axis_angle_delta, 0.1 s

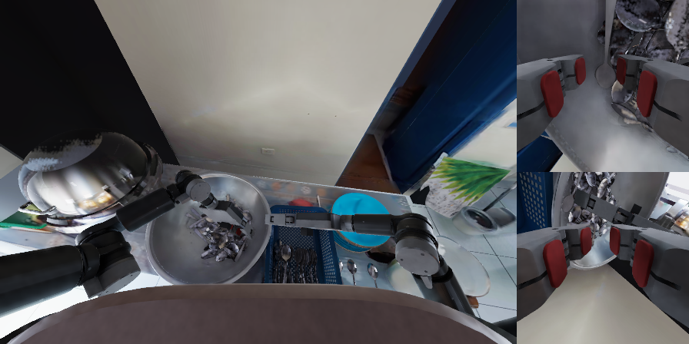R 363 -47 254, 31 73 -61, -19 68 71, 32. L 375 64 72, -9 -40 -91, 34 85 -41, 51. Base. Head 0 50. Camera 78 0 892, 63 0 -77, 0 -100 0

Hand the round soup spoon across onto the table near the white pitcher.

right position: 0.0 0.0 0.0
left position: 0.0 0.0 0.0; rotation: 0.55 0.47 -0.70 0.1; gripper: 5.7
base: 1.0 0.0 0.0
